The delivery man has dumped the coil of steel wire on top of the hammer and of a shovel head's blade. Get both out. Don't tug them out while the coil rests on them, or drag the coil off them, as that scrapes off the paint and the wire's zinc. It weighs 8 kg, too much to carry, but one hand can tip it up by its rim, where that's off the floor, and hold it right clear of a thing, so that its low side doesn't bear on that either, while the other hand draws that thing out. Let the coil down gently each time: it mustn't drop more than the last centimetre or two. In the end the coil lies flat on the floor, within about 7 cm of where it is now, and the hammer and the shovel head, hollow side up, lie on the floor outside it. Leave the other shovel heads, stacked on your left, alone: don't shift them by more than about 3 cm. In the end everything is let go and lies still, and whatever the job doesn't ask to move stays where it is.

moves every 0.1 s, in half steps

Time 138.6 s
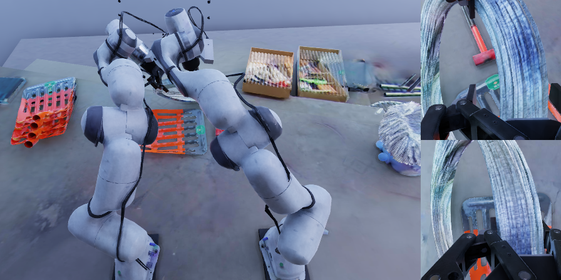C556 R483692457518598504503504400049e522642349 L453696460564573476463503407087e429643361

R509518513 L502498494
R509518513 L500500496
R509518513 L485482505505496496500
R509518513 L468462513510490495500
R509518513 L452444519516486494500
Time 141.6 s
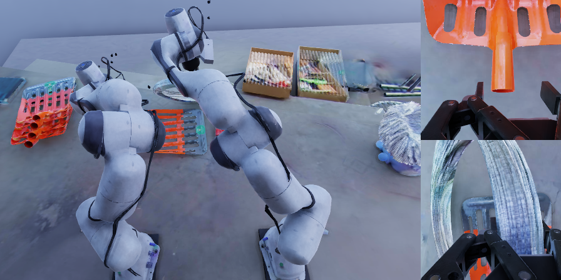C556 R483692457518598504503504400049e522642349 L382734441506600505512504401071e440628344

R509518513 L494492517500500512500
R509518513 L494494513500500507500
R509518513 L494496510
R509518513 L494498506
R509518513 L494498501
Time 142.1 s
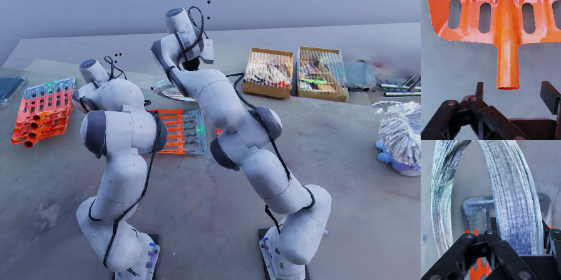C556 R483692457518598504503504400049e522642349 L381733443502600505512504401071e441628345

R509518513
R509518513
R509518513
R509518513
R509518513
R509518513
R509518513
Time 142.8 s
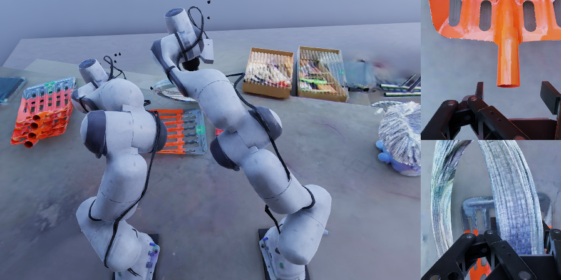C556 R483692457518598504503504400049e522642349 L380733443502600505513505401071e441629345

R509518513
R509518513 L504500500
R509518513 L506526499497502501500
R509518513 L508554498494504501500
R509518513 L507578497493504503500
R509518513 L504588498493504503500
R509518513 L498574503
R509518513 L500564507
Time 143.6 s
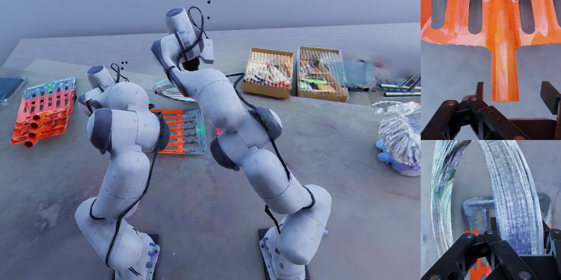C556 R483692457518598504503504400049e522642349 L382744441500600499511499401071e442633349

R509518513 L500552512503502499500
R509518513 L501542513
R509518513 L503536514504502498500
R509518513 L503528514
R509518513 L501526513506502499500
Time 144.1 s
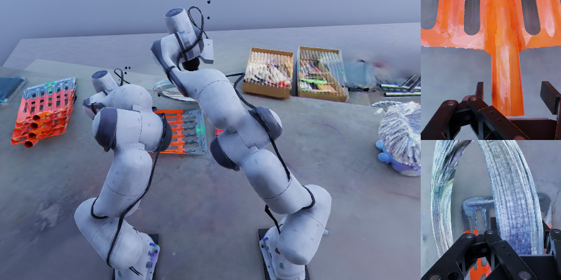C556 R483692457518598504503504400049e522642349 L382750441499600497511497401071e443636352

R509518513 L501526513506502499500
R509518513 L501528513506502499500
R509518513 L501530513507502497500
R509518513 L501528513507502497500e495510511
R509518513 L500522512507502497500
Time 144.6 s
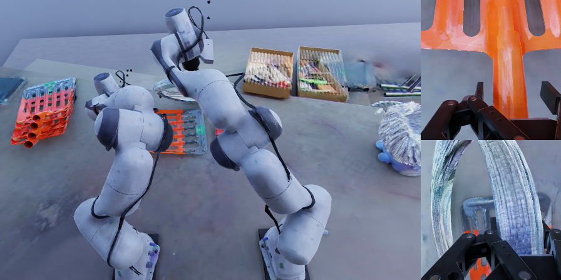C556 R483692457518598504503504400049e522642349 L382754441499600497511497401071e443638353

R509518513 L501516510507502497500
R509518513 L501510510507502497460
R509518513 L501506510507502497460
R509518513 L504506509505502496460
R509518513 L504506509505502496460
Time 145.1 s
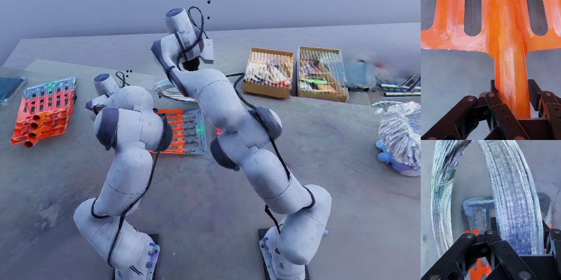C556 R483692457518598504503504400049e522642349 L382754442499600498511498401034e443638354

R509518513 L502506508504502498460
R509518513 L502508501501502498471
R509518513 L502508501501502498471
R509518513 L502508501501502498471
R509518513 L502508501
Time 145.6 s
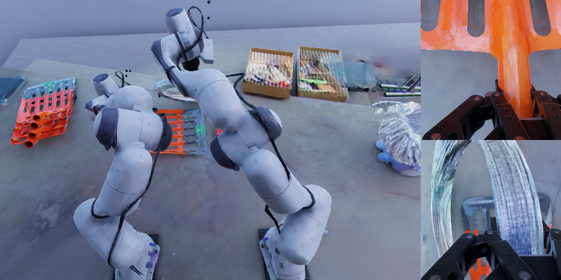C556 R483692457518598504503504400049e522642349 L382754442500600499510499401029e442638354

R509518513 L503508499
R509518513 L503508499
R509518513 L503508499
R509518513 L503508499
R509518513 L503508499
R509518513 L503508499
R509518513 L503508499
R509518513 L503508499
R509518513 L503508499
R509518513 L503508499
R509518513 L503508499
R509518513 L503508499
R509518513 L503508499
R509518513 L503508499
R509518513 L503508499
R509518513 L503508499
R509518513 L495502497
R509518513 L486496496
R509518513 L480496494
R509518513 L472494492
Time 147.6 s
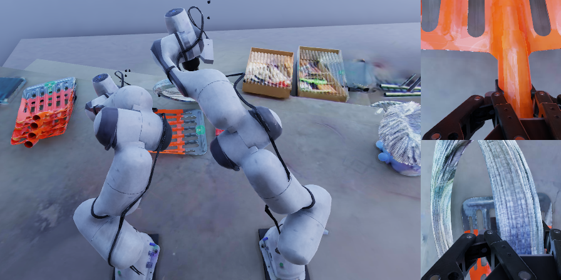C556 R483692457518598504503504400049e522642349 L382754443500600499509499400029e442638354

R509518513 L461494487
R509518513 L450492485
R509518513 L437492479
R509518513 L426490474
R509518513 L417490471
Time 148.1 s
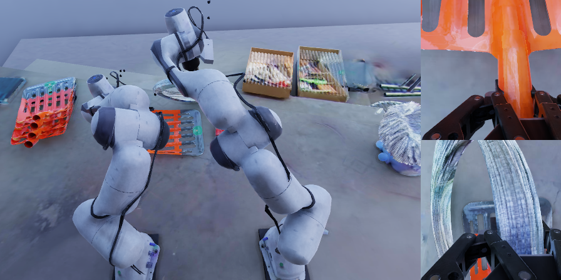C556 R483692457518598504503504400049e522642349 L376754442501600500509500400029e440638355

R509518513 L409490468
R509518513 L500500500500500500490
R509518513 L500500500
R509518513 L509500501
R509518513 L509500501
R509518513 L503498499499498502490
R509518513 L497498498497496505490
R509518513 L489496495497496505490
R509518513 L483496494497496505490
R509518513 L470494491497496505490
R509518513 L459494486497496505490
R509518513 L444492481497496505490
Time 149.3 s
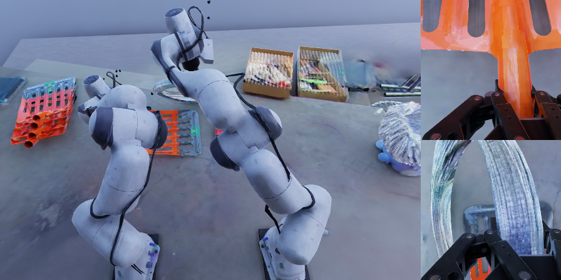C556 R483692457518598504503504400049e522642349 L374754441502600501509500400029e438638355

R509518513 L427492477
R509518513 L410492471
R509518513 L400492467
R509518513 L392492464
R509518513 L388492464
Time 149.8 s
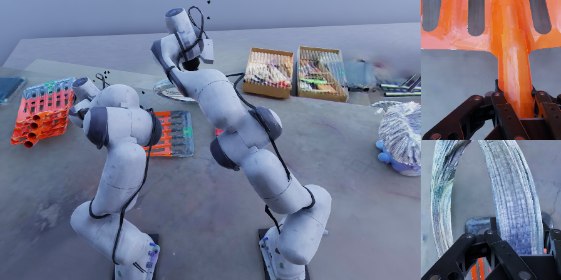C556 R483692457518598504503504400049e522642349 L362754437502600501511501401028e433638357

R509518513 L388492464
R509518513 L385490465
R509518513 L408490472e456504510
R509518513 L408490472e453504510
R509518513 L407490471
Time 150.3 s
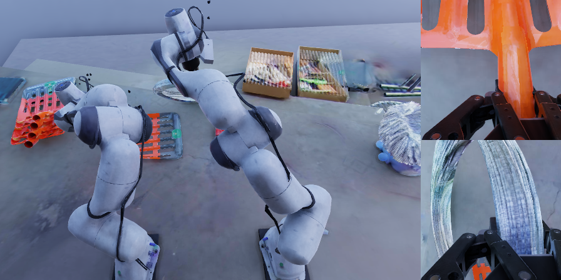C556 R483692457518598504503504400049e522642349 L346755433502600502511502401028e425639359

R509518513 L417490471495502504490
R509518513 L406490466495502504490
R509518513 L399490462494502506490
R509518513 L412490467492500505490
R509518513 L407490467492500505490
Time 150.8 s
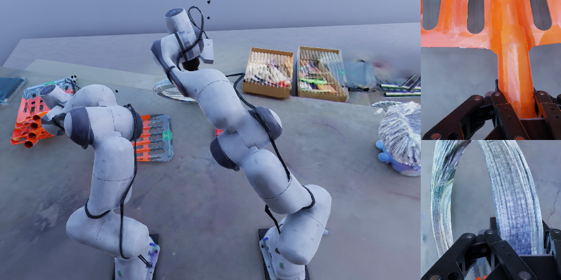C556 R483692457518598504503504400049e522642349 L334755429502600503511503401028e419640361

R509518513 L403490466492502505490
R509518513 L415490470492502505490
R509518513 L407490467492502505490
R509518513 L407490464492500505490
R509518513 L414490467492502505490
